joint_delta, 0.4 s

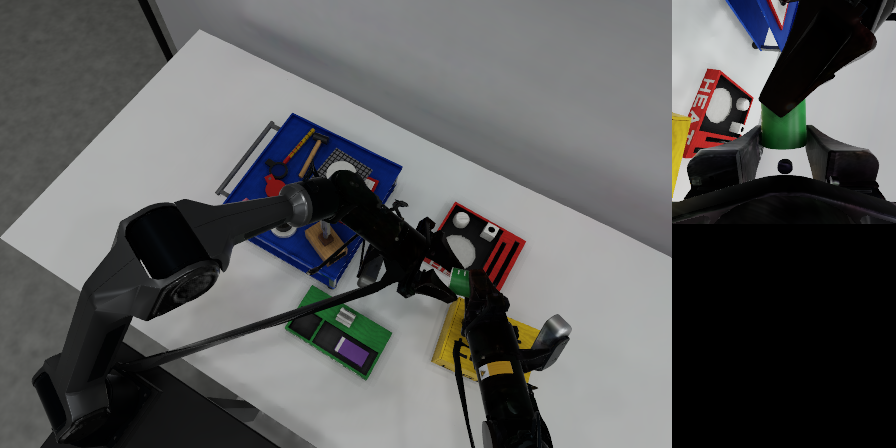R joints 17 108 -42 -12 -39 92, 423 -95 200, 81 48 -35, 26 25 93, 40. L joints -23 134 -96 -76 57 -87, 414 -57 190, 1 -90 -43, -94 -16 31, 50. Camera 167 1 835, 34 20 -92, 52 -86 0

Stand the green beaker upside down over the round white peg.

R500500500500500500460 L548424540559528541501
